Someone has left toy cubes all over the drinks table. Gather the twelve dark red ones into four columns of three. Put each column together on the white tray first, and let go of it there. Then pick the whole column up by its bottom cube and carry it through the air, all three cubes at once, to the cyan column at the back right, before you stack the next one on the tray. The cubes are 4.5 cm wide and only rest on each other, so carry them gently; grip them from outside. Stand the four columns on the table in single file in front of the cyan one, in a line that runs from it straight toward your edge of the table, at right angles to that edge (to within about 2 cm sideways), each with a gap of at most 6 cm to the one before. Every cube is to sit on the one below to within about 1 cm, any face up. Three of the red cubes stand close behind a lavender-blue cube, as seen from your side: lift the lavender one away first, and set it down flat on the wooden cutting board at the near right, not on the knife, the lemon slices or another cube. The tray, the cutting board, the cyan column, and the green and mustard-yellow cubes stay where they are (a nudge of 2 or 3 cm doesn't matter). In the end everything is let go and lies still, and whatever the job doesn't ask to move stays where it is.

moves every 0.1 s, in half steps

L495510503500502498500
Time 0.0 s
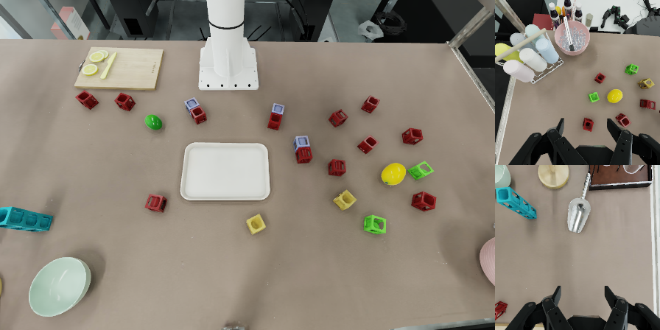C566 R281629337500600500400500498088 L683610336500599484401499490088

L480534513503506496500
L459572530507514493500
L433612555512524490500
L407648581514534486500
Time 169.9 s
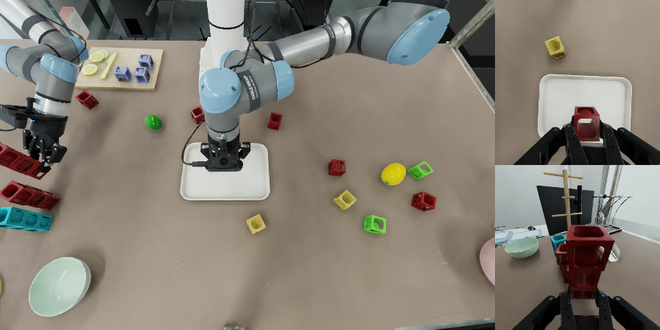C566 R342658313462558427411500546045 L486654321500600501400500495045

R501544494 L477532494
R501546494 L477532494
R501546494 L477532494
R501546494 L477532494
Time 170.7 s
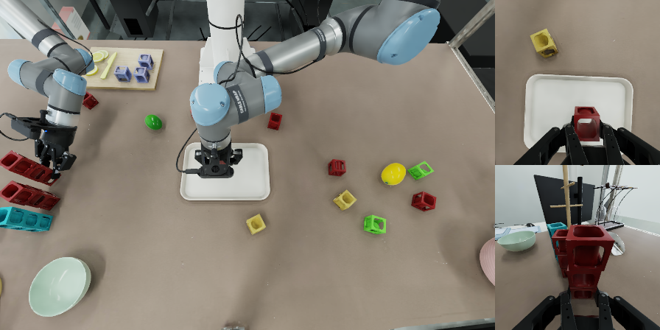C566 R342669312462558427411500546045 L480662319500600501400500495045

R503542494 L477534494
R503538496 L477534494
R502530498 L477534494
R502522498 L477534494
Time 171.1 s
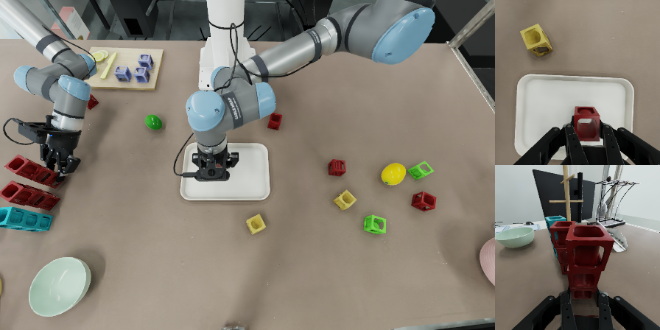C566 R342673311462558427411500546045 L478666319500600501400500495045

R502516500 L477534494
R502510500 L477534494
R502506500500500498517 L482524497
R500504498500500498516 L486516498
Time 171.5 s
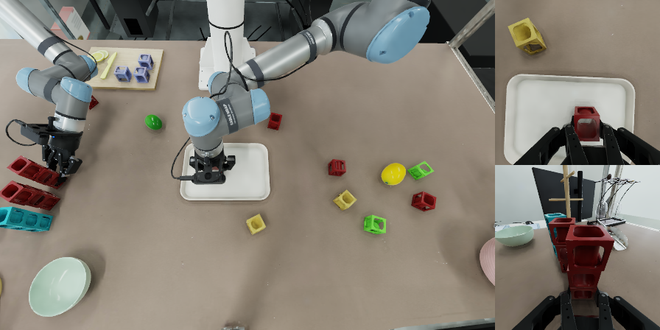C566 R342675311462558427411500546045 L475670318500600501400500495045

R500502498500500498517 L492510499
R500502498500500500517 L496504499
R500500498500500500515
hold
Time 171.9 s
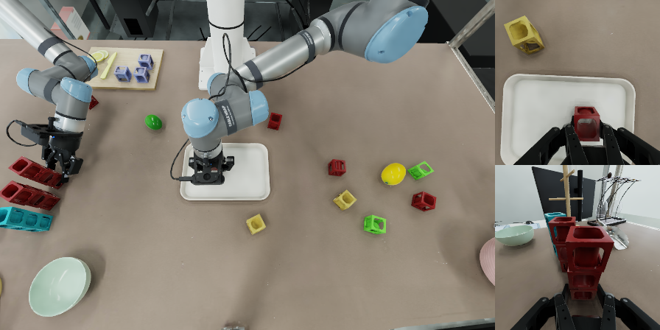C566 R342675311463558428411500546062 L474671318500600501400500495045

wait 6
R505494509 L500502500
R509486518
R513480524500500500510 L500510500
R514478530500500500510 L500516500
R515476533500500500510 L500518500
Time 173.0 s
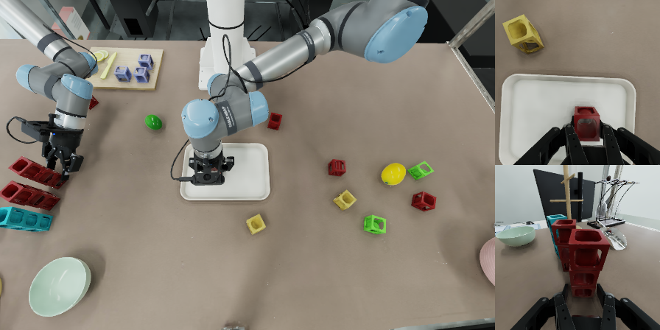C566 R344673313462558428411500546066 L474672318500600501400500495045

R517474535500500500510 L500518500
R517474535 L500514500
R517474535 L500510500
R512480528 L500506500502500500516
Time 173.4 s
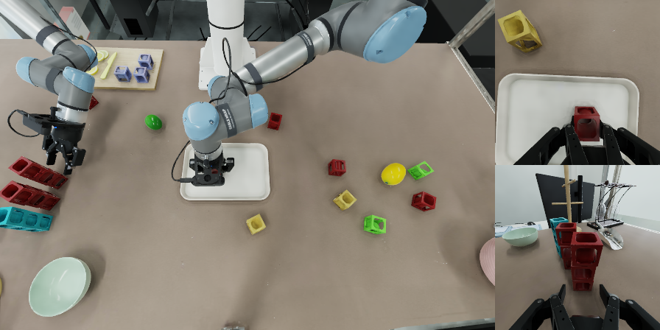C566 R346670317462558428411500546072 L474674318500600501400500495045

R507486519 L500504500502500500516
R504492513 L500502500502500500516
R501496506 L500500500500500500516
R501498504 L500500500500500500516
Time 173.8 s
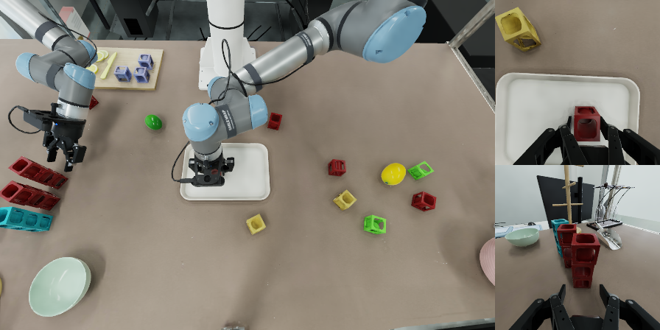C566 R346669319462558428411500546072 L474674318500600501400500495060

hold
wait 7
R500494500 L502490500
R500486500 L502478500
R500478500 L502468500500498500511
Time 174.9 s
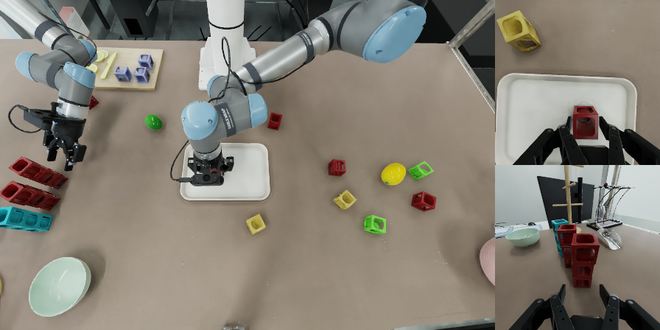C566 R347668319463558427411500546072 L474673318500600501400500495061

R498472500 L504462499500498500511
R498468500 L504458501500498500511
R498468500 L504456501502500500511
R498466500 L504456501502500498505
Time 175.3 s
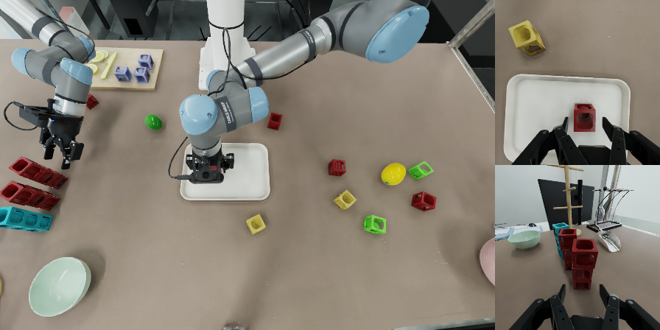C566 R347665319463558427411500546072 L474667318500600501400500495072

R498466498502500498500 L504456501
R498466500509500495500 L512458498
R498468500513500494500 L521462497
R500468500518500491500 L527464496
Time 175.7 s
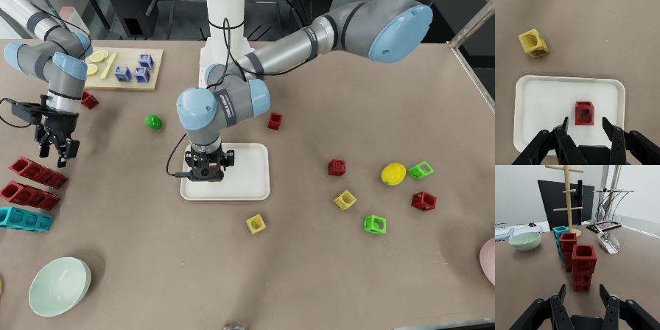C566 R347661319463560429411500546072 L475662318500600501400500495072

R500468500522500489500 L533468497
R500468500522500487500 L535468497
R500468500524500487500 L535468497
R502468500524500487500 L537468497
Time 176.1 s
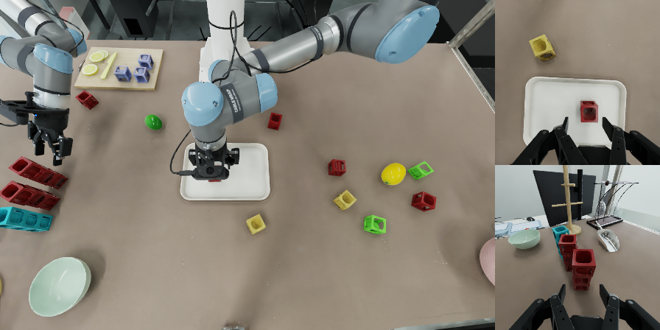C566 R346657319466568435411500546072 L478658317500600501400500495072

R502468500524500487500 L537468496
R502468502524500487500 L537470496
R502468502524500487500 L537470496
R500466502524500487500 L537470496
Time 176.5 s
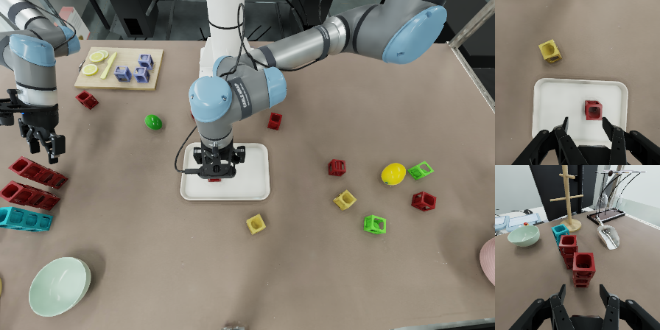C566 R347653320470576443411500546072 L483654317500600501400500495072

R500466502524500487500 L537470496
R502474500518500491500 L529476498
R504482499511500494500 L520484499
R504488499507500495500 L512492500
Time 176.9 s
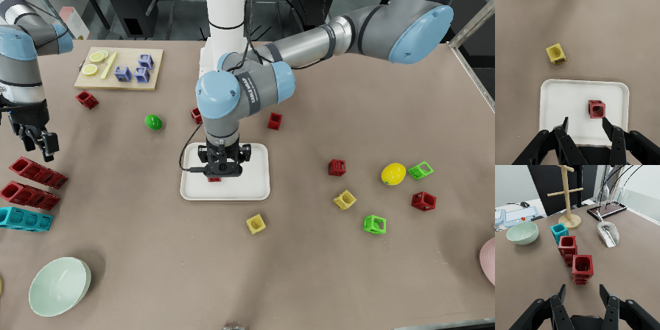C566 R346650320473582449411500546072 L486651316500600501400500495072

R502494498 L506498499
R502496498 L504500501
R502496498
R502498498
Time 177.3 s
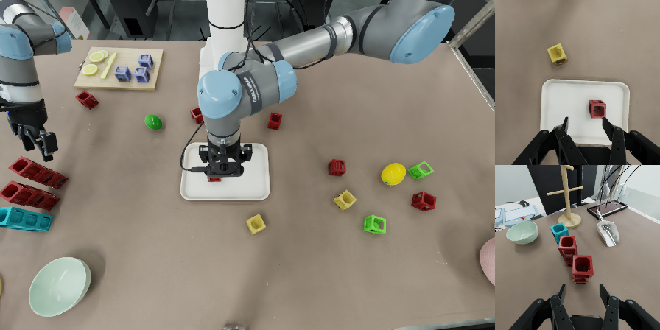C566 R346650320474583450411500546072 L487651316500600501400500495072

hold
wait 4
L533510481498494500500
L630534431498476498500
L777560368499452494500
